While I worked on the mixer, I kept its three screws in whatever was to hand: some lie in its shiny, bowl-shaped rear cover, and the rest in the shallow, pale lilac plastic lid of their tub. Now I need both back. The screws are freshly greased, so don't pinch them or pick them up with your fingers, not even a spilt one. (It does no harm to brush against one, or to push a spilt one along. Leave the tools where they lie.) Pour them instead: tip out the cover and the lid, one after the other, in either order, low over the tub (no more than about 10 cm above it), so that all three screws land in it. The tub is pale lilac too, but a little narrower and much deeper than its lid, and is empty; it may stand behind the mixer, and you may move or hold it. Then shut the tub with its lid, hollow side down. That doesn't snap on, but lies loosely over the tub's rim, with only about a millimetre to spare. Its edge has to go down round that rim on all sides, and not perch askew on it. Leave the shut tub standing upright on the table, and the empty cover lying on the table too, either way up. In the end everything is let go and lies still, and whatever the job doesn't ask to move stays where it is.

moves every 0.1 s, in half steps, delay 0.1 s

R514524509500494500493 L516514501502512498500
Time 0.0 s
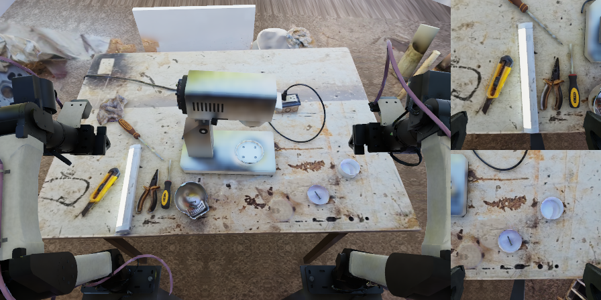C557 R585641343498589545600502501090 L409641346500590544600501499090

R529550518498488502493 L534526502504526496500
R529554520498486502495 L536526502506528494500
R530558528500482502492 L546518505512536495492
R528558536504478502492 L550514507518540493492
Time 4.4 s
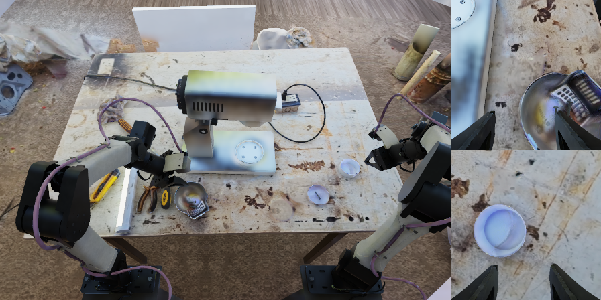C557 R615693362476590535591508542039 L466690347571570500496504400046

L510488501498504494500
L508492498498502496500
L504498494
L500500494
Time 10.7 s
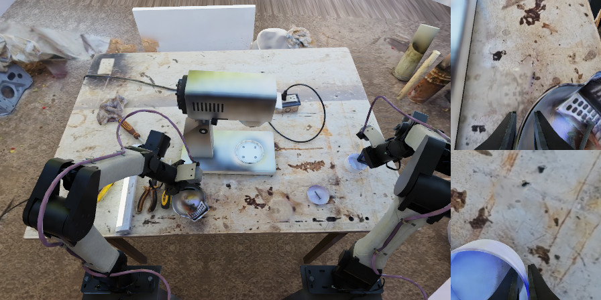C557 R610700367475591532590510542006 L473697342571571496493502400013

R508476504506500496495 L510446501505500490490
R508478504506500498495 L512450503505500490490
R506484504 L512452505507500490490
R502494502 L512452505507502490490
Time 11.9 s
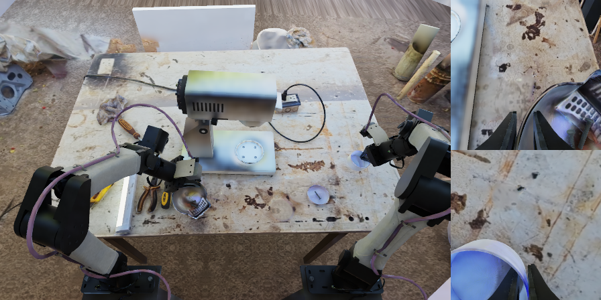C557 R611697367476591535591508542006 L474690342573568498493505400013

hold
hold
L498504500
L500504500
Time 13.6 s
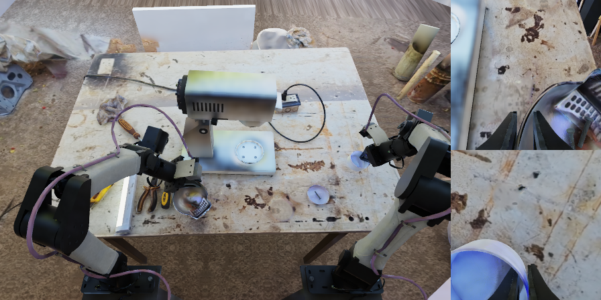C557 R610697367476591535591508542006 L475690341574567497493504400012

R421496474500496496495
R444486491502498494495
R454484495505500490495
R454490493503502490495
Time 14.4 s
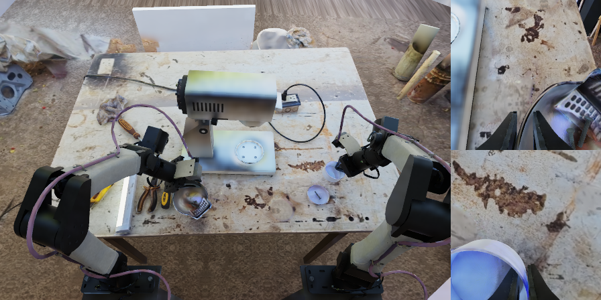C557 R587697358473591530587510548006 L475690341574567497493504400012

R437496482501502490495
R453494489502502492495
R456492494504504492495
R452494491505506490495
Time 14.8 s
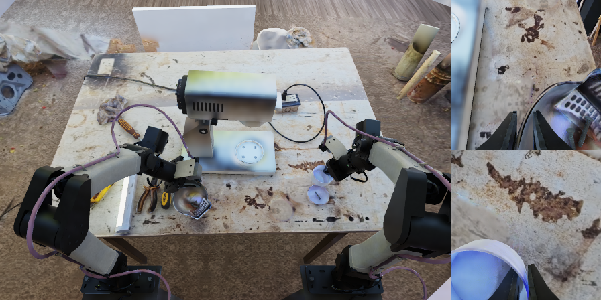C557 R577697354474592529586509550006 L475690341574567497493504400012

R435496484503504490495
R452494493502504492495
R456496496504506492495
R454500493505506490495
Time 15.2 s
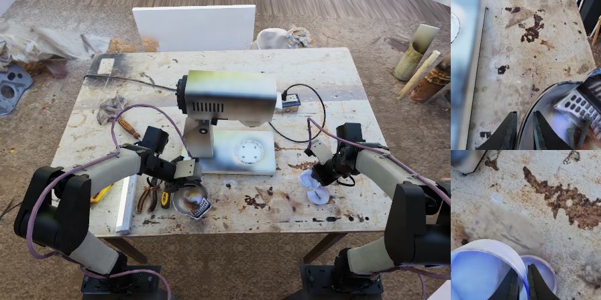C557 R566696350475593528585507553006 L475690341574567497493504400012

R435504484503504490495
R452498495504504492495
R458500500506508492495
R452504497506508492495
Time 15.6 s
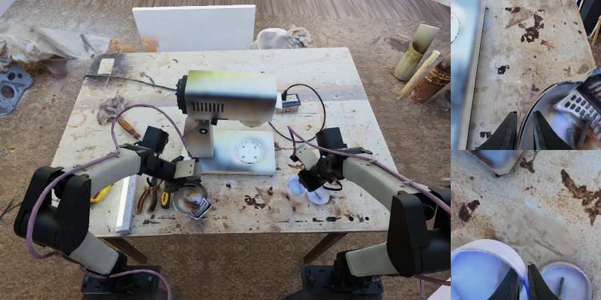C557 R555698346476594525583507555006 L475690341574567497493504400012

R434508490506506492495
R452502497506506494495
R456502502508508494495
R450502501508508494495
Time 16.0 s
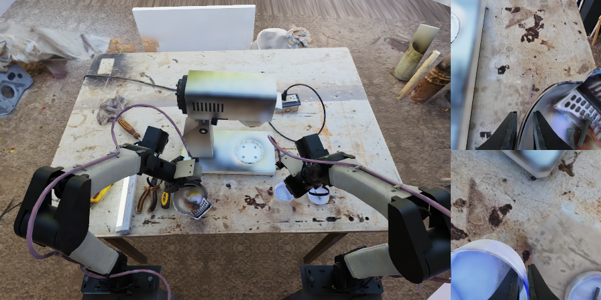C557 R545699342477594524582506557006 L475690341574567497493504400012

R430508494508506492495
R448506499506506494495
R452512501506510494495
R446512503506510492495
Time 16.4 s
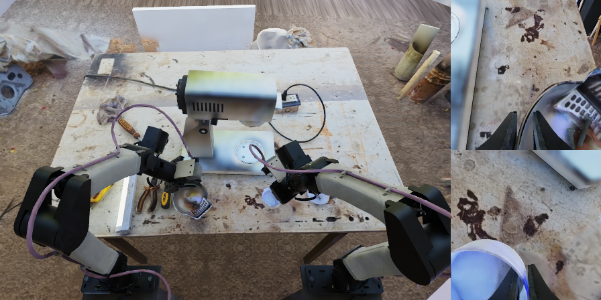C557 R535700337477595523580505559006 L475690341574567497493504400012

R426512498506506492495
R442506507508506496495
R441502515510508499495
R435502516512508499495
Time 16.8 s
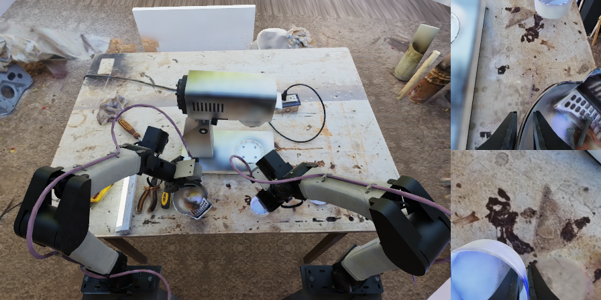C557 R526704332480596520579504561006 L475690341574567497493504400012

R431504512512506497495
R439514515512506499495
R457522522512508499495
R472530526512510499495
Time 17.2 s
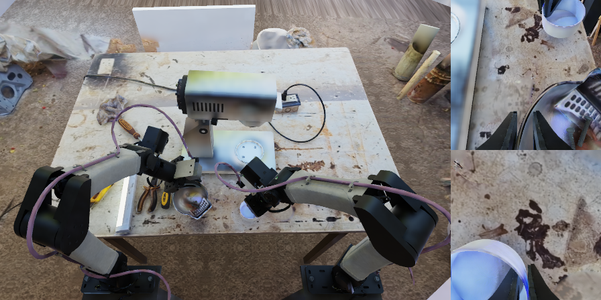C557 R517706330481596520579503561006 L475690341574567497493504400012

R480534529512508501495
R486526529514506501495
R493522526512506501495
R495516522510504499506
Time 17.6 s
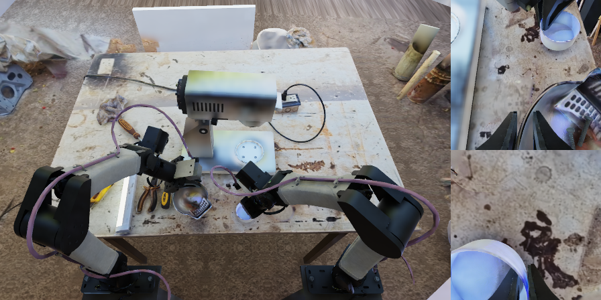C557 R515711331481596521580502560006 L475690341574567497493504400012

R495508520510504499500
R497506518508504498500
R499506516508504496500
R501506516508504496500
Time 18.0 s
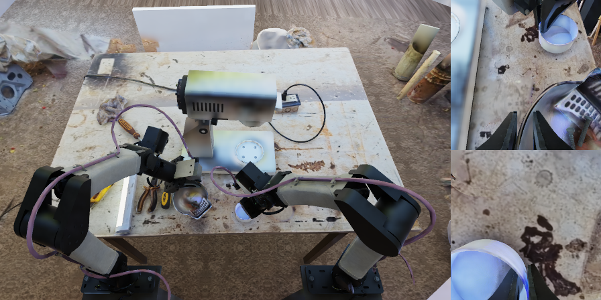C557 R514712331480595522580502560006 L475690341574567498493504400012

R501506516508504496515
R501506512506504496515
R500504508504502498510
R500500504
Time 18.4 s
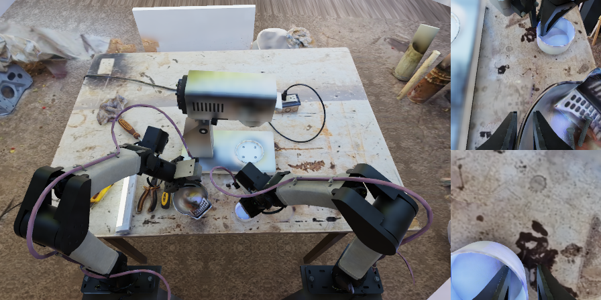C557 R515713333482595525581500559020 L475690341574567498493504400012

R500500502
R500498502
R500500500500500500517
R500500500500500500517
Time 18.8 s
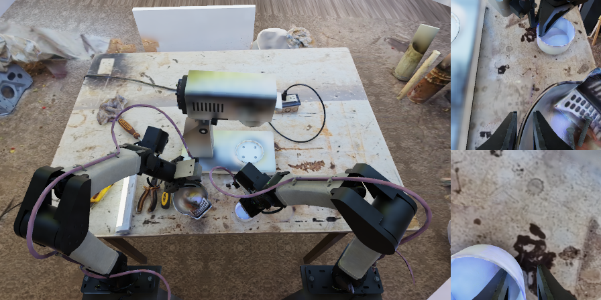C557 R515713333482595526581499559024 L475690341574567498493504400012

R500500500500500500509
hold
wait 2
R500470498
R500440500
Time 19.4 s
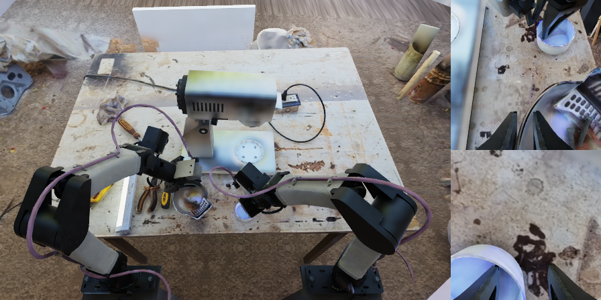C557 R515713333482595526581499559036 L475690341574567498493504400012

R498436500
R510422505506498506500 L510496493501494512490
R530426502510498509500 L523494483503488522490
R562448499513498511513 L529490482504484528490
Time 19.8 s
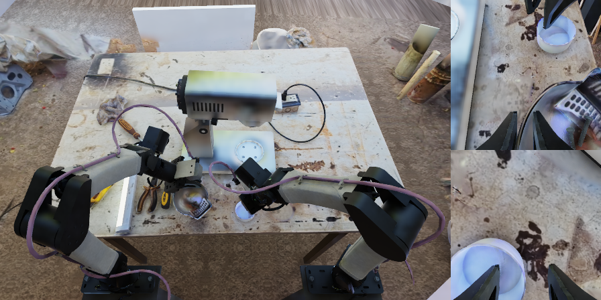C557 R515705333481594527581499559036 L475691341572570497493503400012

R584470497515496513513 L527480489508482529490
R588490495515494513507 L518478503511478527490
R578492500519490515510 L515480519511476525490
R568488508525488521510 L516474531511476525490
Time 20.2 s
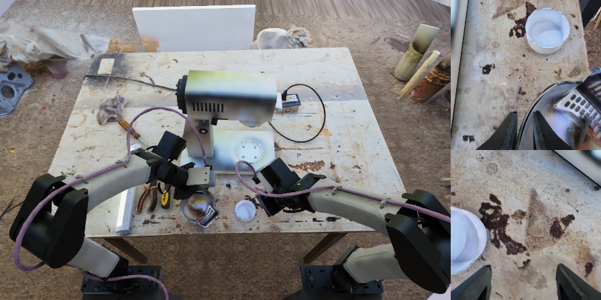C557 R530702332479592534583499556051 L480692335561580500497502400012

R567486512527486524506 L520466539513478523490
R541484512523486519500 L516468539513482517490
R535482512523482517510 L512480537509484517490
R539484510525480519510 L510490535507484520490
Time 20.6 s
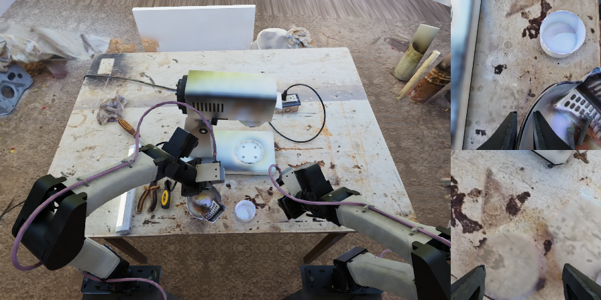C557 R543703333473587542583500555060 L484688338552585507504506400012

R564488508527484522506 L516488539507484522490
R542488504523484517500 L516482535509488517490
R534484504525478517510 L510482533509488513490
R536484504529474518510 L505484526507490510490
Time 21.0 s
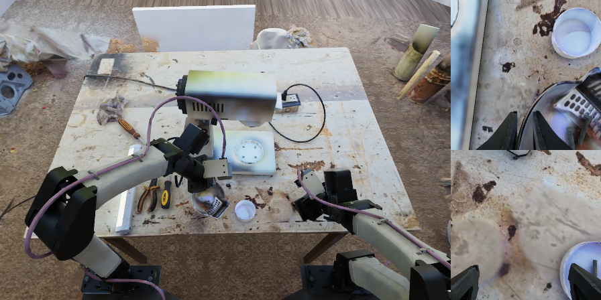C557 R555703333467581549584501554070 L486689342544589510508507401012

R562486505531480520506 L505486526507492510490
R536484502527478516500 L507484524508494508490
R522482503529472516510 L507482520510496505490
R516482503527472516510 L505482518508496502490
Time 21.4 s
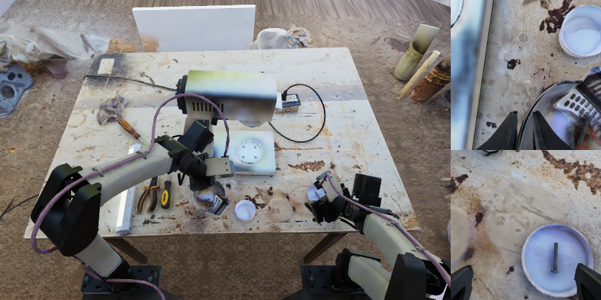C557 R566704334463574556584502554079 L486689343539591511511507401012

R528484502527478516506 L503484516508498500490
R522480503525480513500 L505484516508498500490
R514474509527480512500 L505482516508498500490
R507470512526482509500 L505484516508498500490
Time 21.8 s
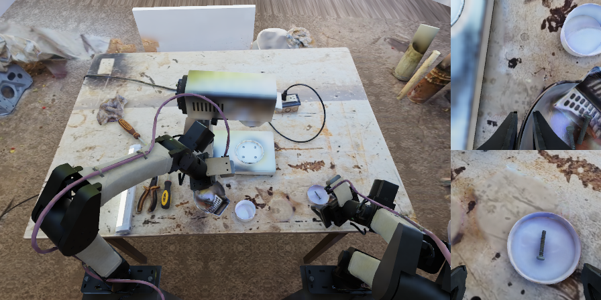C557 R572706333456569558582504557087 L486689343538592512511508401012

R505472512522484507500 L503488510
R505474510520486507500 L502496504
R508476508518488509500
R508478506516490509500
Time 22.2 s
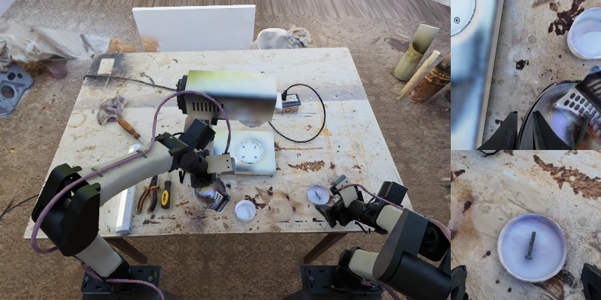C557 R575705334453565560580502561087 L487687345537592515512511401011

R506478504516492509500
R504478504514492509500
R498478506512492509500
R494478506510492509500
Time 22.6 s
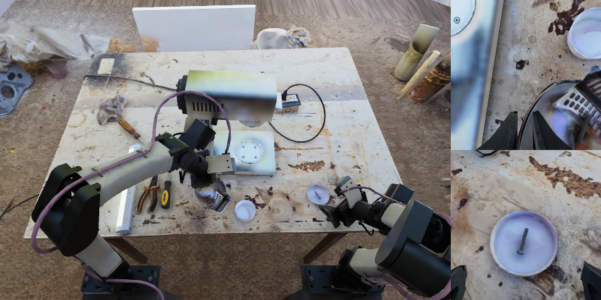C557 R578705334451562561579501562087 L487687345537592515512511401011

R492478506510494509500
R492478504510496509500
R492480504508496508500
R494482504508498506500
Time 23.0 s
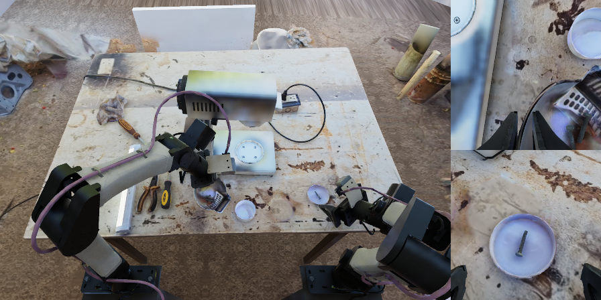C557 R578704334450561562578500563087 L487687345537592515512511401011

R496486504506498504500
R498492502
R500494502
R502496502
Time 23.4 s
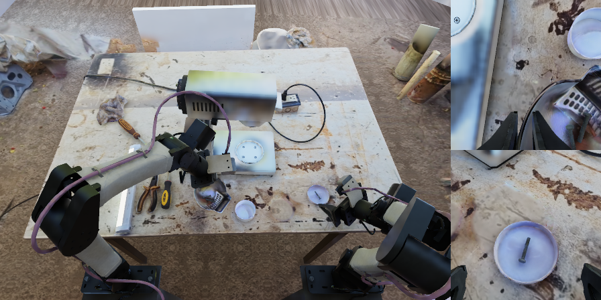C557 R577702334447558562577501564087 L487687345537592515512511401011

hold
hold
hold
hold
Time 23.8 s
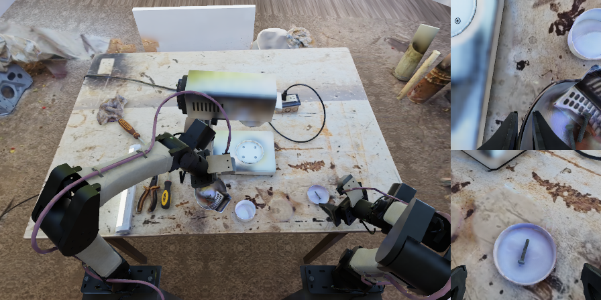C557 R577702335447557563577500564087 L487687345537591515512511401011

L500500500502504508490
L500502500501508516490
L506504500504514530490
L510512503504518542490
L510522499505522550490
L504530496505522556490
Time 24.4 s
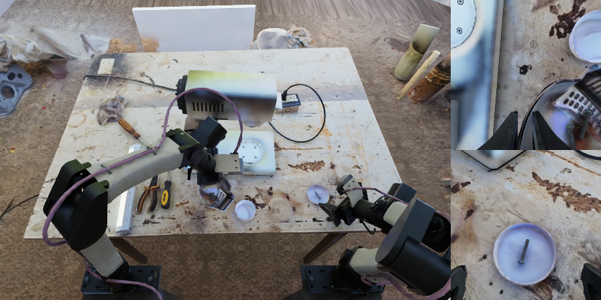C557 R577702335447557563577500564087 L491686346529594516504516401011

L498530494505522558490
L494528496507522560490
L494522498511524559490
L492514498513524557490
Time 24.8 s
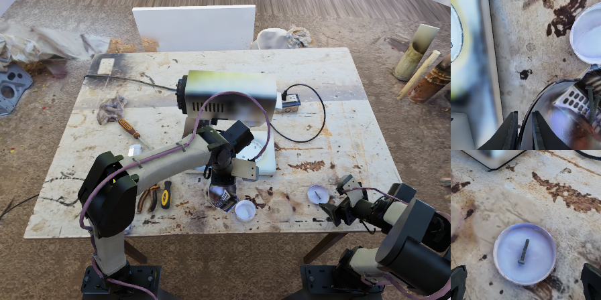C557 R577702335447557563577500564087 L498688346511598518489519403011

L488510499515524555490
L484508501517524555490
L482504503519524555490
L480500503521524555490
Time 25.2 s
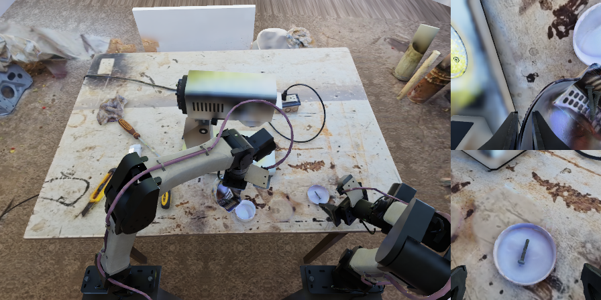C557 R577702335447557563577500564087 L504689346497596526474524407010

L480496503521522553490
L480494503523522553490
L482494503523522551491
L480496503525520551491
